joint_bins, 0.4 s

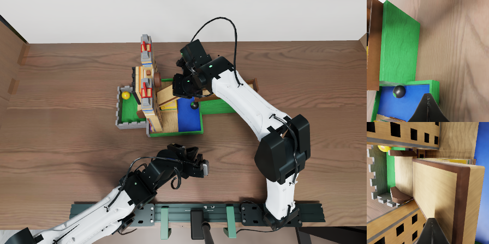R joints 32 122 108 -50 -21 34, 408 72 159, 16 52 -84, 9 -85 -52, 0. L joints -50 59 18 10 0 51, 207 10 142, 56 -65 -51, -74 -12 -67, 0. Camera 60 37 806, 34 2 -94, 0 -100 -2

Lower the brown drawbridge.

132 134 140 111 148 116 0 128 128 128 128 128 128 0
